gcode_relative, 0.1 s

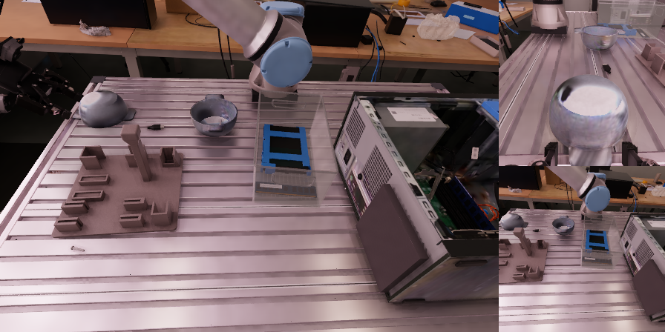R 127 -549 24, 2 79 -61, 100 -2 0, 72. Camera 760 -126 466, -68 6 -73, 4 100 5

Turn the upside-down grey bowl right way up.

G91 G1 X0.0 Y0.7 Z-3.1 A0.0 B0.0 C0.0 S72.0
